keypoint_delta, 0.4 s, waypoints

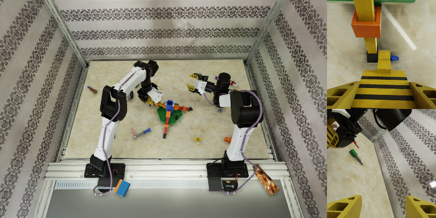R 129 794 618, -90 5 43, 26 -74 62, 46. L -107 895 580, 4 100 -4, -66 0 -75, 50. Camera 966, -2 87 49, 100 2 0

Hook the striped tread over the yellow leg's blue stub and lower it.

R500500500 L464526530523498490517496482
